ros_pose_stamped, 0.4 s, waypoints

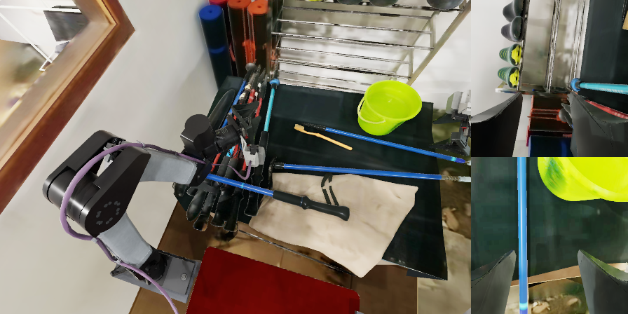R 508 -346 76, 24 69 -68, 97 -10 24, 66. L 451 124 137, 67 -74 -5, -19 -11 -98, 51. Camera 84 22 644, 39 22 -89, 26 -96 -13
right_pose: {position: {x: 0.5083, y: -0.3457, z: 0.0759}, orientation: {x: -0.649, y: -0.647, z: -0.358, w: 0.175}}
right_gripper: {position: 0.0665}
left_pose: {position: {x: 0.4507, y: 0.1240, z: 0.1374}, orientation: {x: -0.334, y: 0.643, z: -0.666, w: 0.178}}
left_gripper: {position: 0.0505}

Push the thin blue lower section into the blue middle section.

right_pose: {position: {x: 0.5090, y: -0.3454, z: 0.0778}, orientation: {x: -0.648, y: -0.646, z: -0.366, w: 0.173}}
left_pose: {position: {x: 0.4683, y: 0.0944, z: 0.1423}, orientation: {x: -0.188, y: 0.684, z: -0.678, w: 0.193}}
left_gripper: {position: 0.0500}
